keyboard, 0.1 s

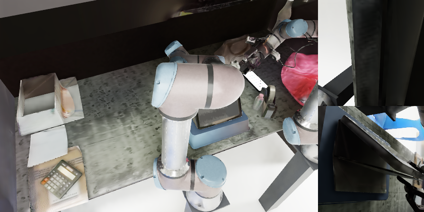R 418 828 968, -72 53 -44, -45 -85 -27, 88. L 263 868 827, 67 70 -26, -29 56 78, 38. Camera 1045, 0 75 66, 100 0 0

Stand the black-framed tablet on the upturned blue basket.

R> x1 L> f1 z27
